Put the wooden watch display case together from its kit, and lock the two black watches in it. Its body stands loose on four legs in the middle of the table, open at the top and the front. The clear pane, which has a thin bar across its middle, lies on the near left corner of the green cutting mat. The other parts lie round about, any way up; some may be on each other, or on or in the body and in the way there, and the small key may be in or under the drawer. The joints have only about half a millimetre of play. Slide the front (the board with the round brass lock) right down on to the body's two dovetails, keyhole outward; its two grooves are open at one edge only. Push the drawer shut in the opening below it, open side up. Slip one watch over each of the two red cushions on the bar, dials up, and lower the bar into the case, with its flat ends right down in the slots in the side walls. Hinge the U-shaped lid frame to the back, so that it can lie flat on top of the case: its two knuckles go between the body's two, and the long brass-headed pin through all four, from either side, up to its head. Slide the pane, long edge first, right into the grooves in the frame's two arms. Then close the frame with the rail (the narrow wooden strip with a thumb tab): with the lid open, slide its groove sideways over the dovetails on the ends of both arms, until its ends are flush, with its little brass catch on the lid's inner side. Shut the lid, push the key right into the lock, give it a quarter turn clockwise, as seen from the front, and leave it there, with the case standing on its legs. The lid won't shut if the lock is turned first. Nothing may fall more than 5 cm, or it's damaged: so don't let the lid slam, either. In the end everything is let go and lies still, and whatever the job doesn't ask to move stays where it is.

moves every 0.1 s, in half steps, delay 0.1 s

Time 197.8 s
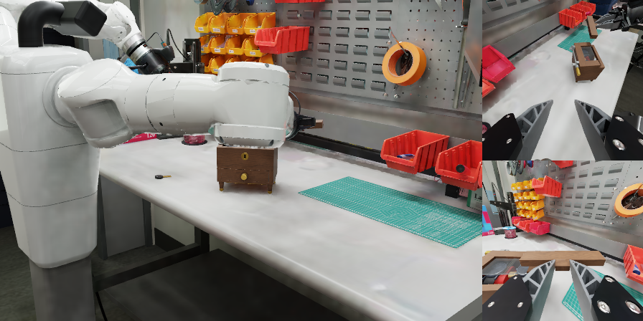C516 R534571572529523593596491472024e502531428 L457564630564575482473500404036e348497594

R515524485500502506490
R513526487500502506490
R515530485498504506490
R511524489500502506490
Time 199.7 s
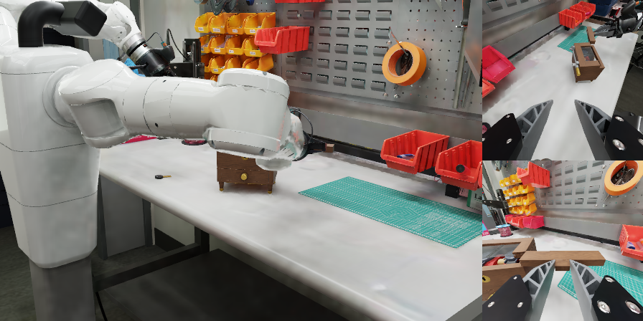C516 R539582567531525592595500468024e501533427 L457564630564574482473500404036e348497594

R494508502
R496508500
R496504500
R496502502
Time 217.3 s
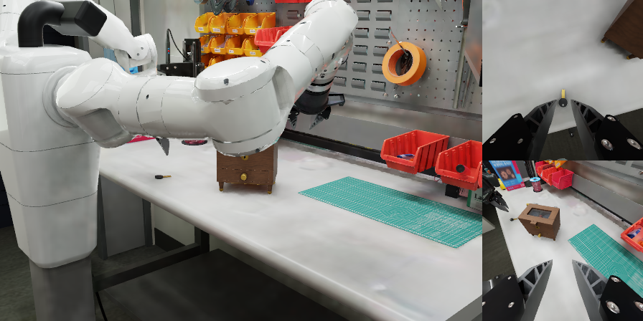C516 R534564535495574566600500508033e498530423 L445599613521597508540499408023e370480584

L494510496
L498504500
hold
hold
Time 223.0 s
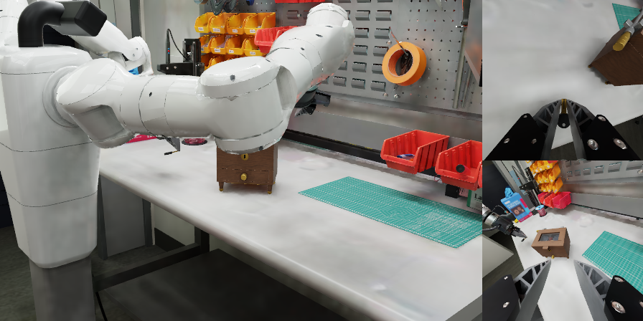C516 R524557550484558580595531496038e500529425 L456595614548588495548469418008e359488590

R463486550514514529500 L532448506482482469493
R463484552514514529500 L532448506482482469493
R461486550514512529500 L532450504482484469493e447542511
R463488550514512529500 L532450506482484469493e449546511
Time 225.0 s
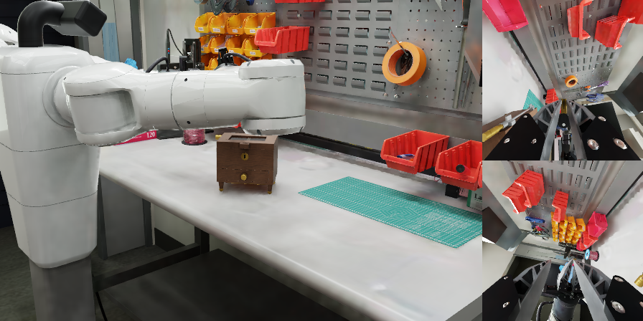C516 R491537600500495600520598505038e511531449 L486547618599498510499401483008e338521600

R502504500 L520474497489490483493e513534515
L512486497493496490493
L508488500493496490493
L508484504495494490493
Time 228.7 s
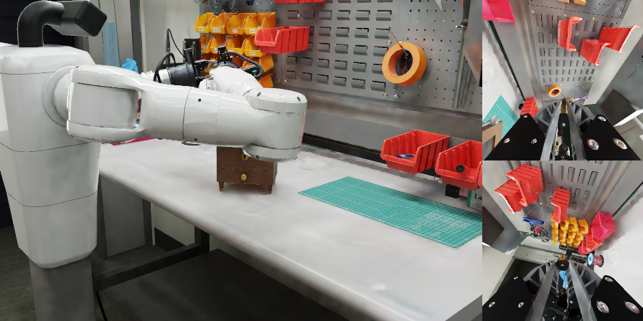C516 R491537613503493600521598506023e513544463 L492537619595479522480402495008e343534604

hold
hold
hold
L500502500500500500514
L500502500500500500511
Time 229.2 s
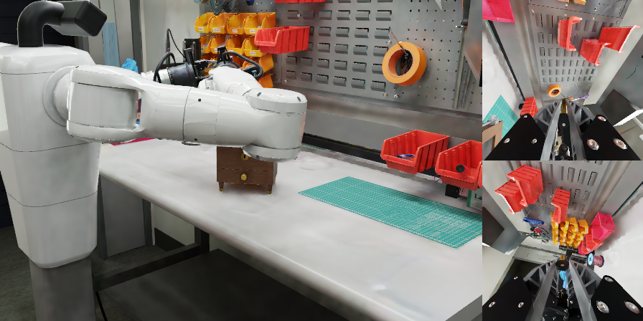C516 R491537613504493600521598506023e513544463 L492537619595479522480402495009e343534604

L500500500500500500507
R506498500
R504498500
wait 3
L482506495
L461510490
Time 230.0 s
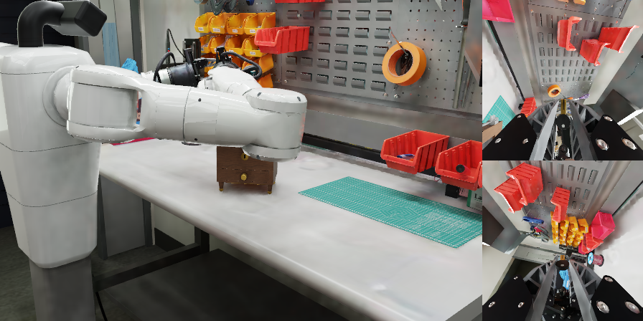C516 R490537613503493600521598506023e513544463 L491537618595479522479402495018e342534603

L455512491
L463510490
L471508492
L484506495e488490493
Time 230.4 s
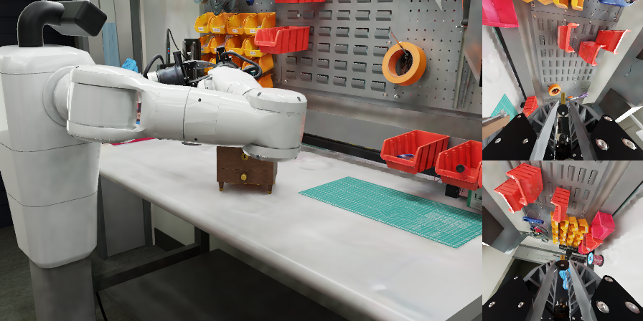C516 R490537613503493600521598506023e513544463 L483539617595479522479402494018e335535600

L488504495e490490493
L486502495
L484502495
L484504497
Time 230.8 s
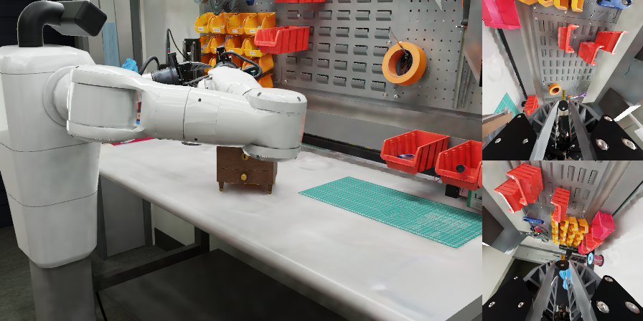C516 R490537613503493600521598506023e513544463 L481539616595479522479402495018e332535598

L486504495
L486504497
L490504497
L496502498
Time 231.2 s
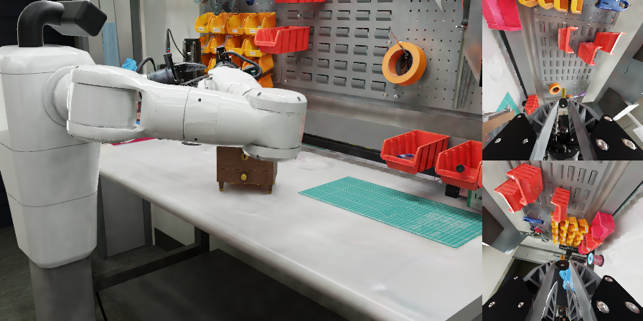C516 R490537613503493600521598506023e513544463 L478540616595479522479402494018e330536596

hold
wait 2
R503510486499498484490 L494508502512506507500
R504520472498498466490 L488514507527514514500
R504528468496498462490 L483512521531514514500
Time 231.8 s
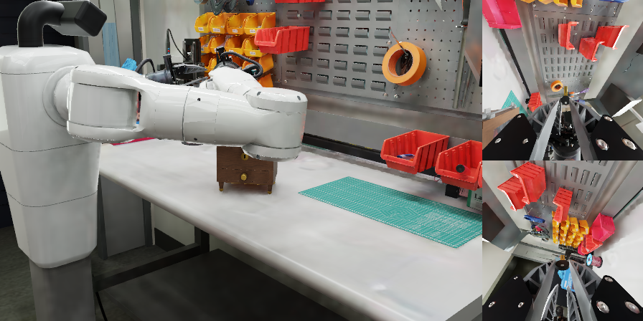C516 R492538610502493600532594506023e513543460 L477542614597483514484402487018e328536595

R498528468496498462490 L483510521531514514500
R502528466496498462490 L483512519531514514500
R500530466496498462490 L483508521533514514500
R502528466498498464490 L485508521533514514500
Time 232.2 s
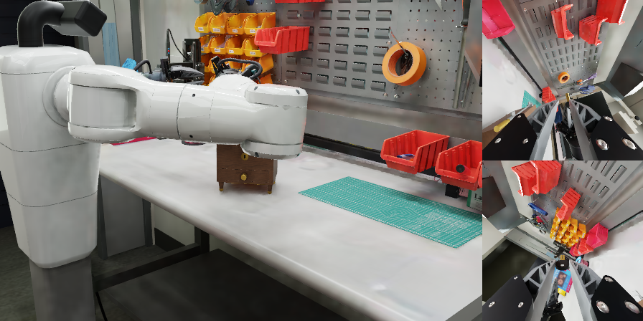C516 R492542604500494600555584505023e512541453 L474545616600491500491405469018e325537593

R500530466496498464490 L485508521531514514500
R502530468496498462490 L485510517531514514500
R500528468498498462490 L487508515533514514500
R502528466498498464490e488506465 L487506517531516514500
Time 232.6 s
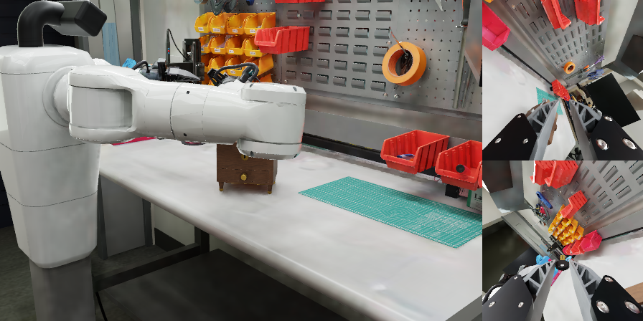C516 R493547598498496600576565504023e510540446 L471549618599504488497415448018e326536593

R500528466496498464490 L487506517531516514500
R502528466496498464490 L487508519531514512500
R500528466496498462490 L487508515531516512500
R502528466496498462490 L487510513531516514500
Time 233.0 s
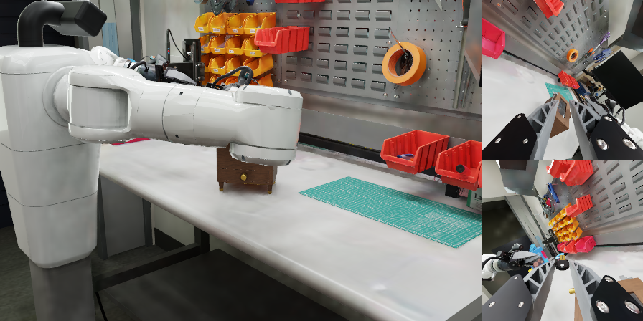C516 R494552591496499600591541504023e508540439 L468552621596518479498428430018e329534596

R500528466496498464490 L487508515531516514500
R502528466498498464490 L487506515531516514500
R500528466498498462490 L487506515533516514500
R502530468496500464490 L489506513531516514500
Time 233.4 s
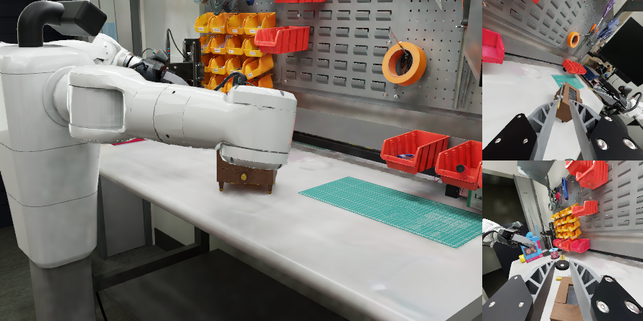C516 R495557584495501600599514505023e505539432 L465556623590535473496446416018e333531598

R500530466496500464490 L489508513531516514500
R502528466496498464490 L487508513531516514500
R502530466496498464490 L487508513531516514500
R502530466496498462490 L489508513531516514500e518468505
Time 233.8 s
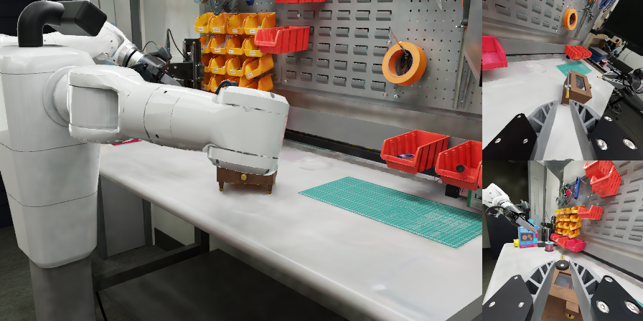C516 R496561577495504600599486505023e501539426 L462559625581551472490465407018e337528600

R500532466496498464490 L489508511531516514500e516466503
R502532466496500464490 L485512513531516514500
R502532466496500464490 L487512513531516514500
R502530466496498464490 L487512511531516514500
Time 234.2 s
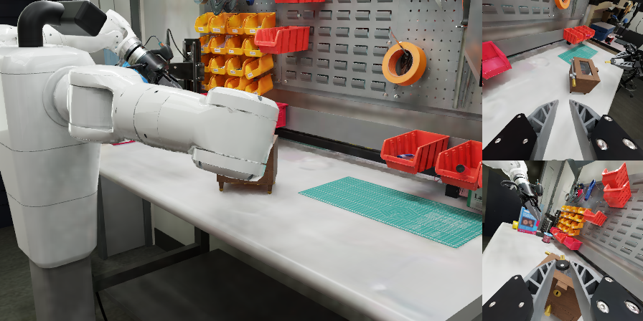C516 R496567570497508600591458506023e496539420 L459562628572566477481486403018e340522601

R502528466496498464490 L488510509531518514500
R502528466496500466490 L494504504517510509500
R500528466498500466490 L500498498504504502500
R500530466498498464490
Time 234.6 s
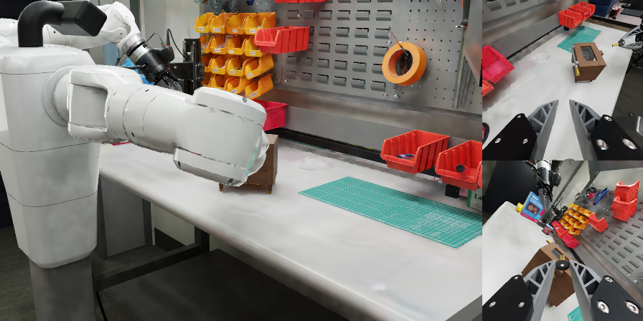C516 R498572563499510599573432508023e491538414 L457564629564574482473500404018e342519602

R502532466496498464490
R504530466496500464490
R502528466496500466490
R502530466496500466490
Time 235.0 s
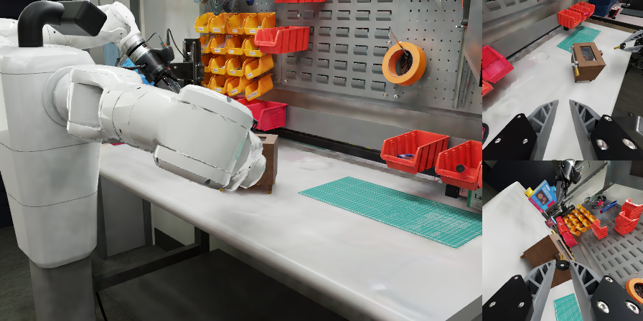C516 R498576557500512599554416510023e486537410 L457564629564574482473500404018e342519602

R502530466496500464490
R502532466496500464490e485482489
R504530466496498464490e488480493
R505534476496498464490
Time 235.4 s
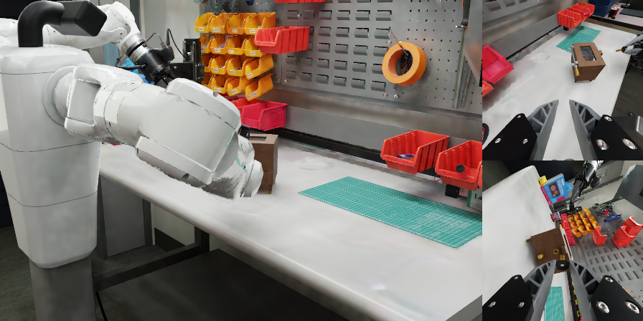C516 R499581550503513599528405511023e483535407 L457564629564574482473500404018e342519602

R509534485496500464490
R503534522496500472490
R505530552499500482490
R499520552499498488490
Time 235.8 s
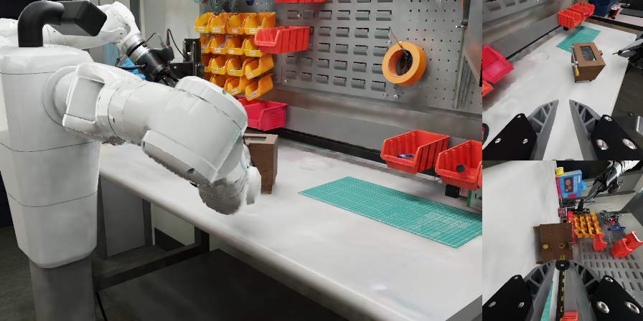C516 R501586551506514599505401513023e485536410 L457564629564574482473500404018e342519602

R500514542498500494490
R500510538
R500506536
R502506528
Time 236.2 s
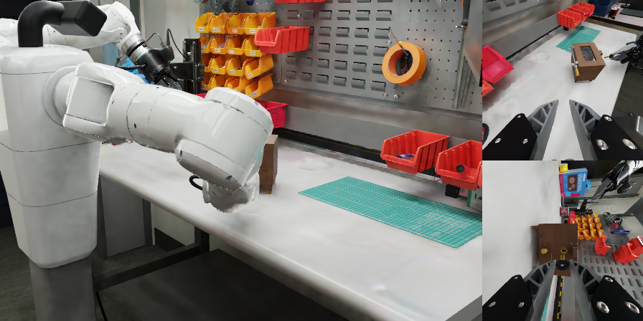C516 R501589560506514599501401514023e494540417 L457564629564574482473500404018e342519602

R501504522
R501504518
R503504518
R503504516
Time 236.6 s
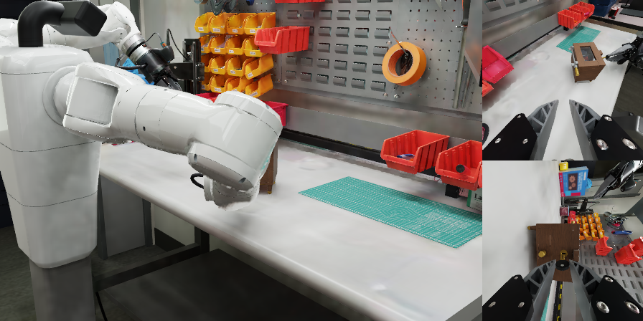C516 R501589564506514599501401514023e497542421 L457564629564574482473500404018e342519602

R501504516
R501504514
R500502508
R502502504
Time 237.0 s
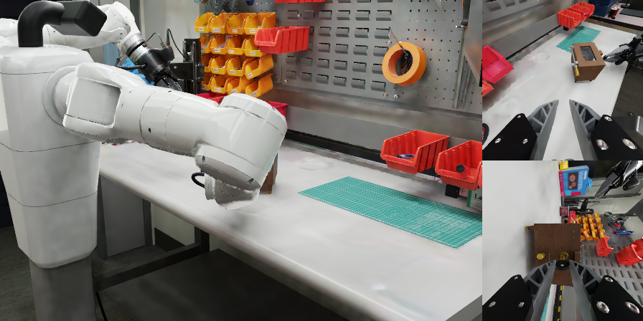C516 R501590567506514599501401514023e499543424 L457564629564574482473500404018e342519602

hold
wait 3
R502500506
R503496510
R503494512
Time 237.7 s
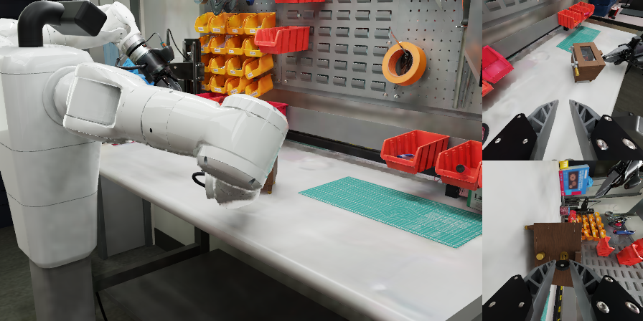C516 R502590568506514599502401514023e500543425 L457564629564574482473500404018e342519602

R503498510
R502500508
R502500504
R504500502
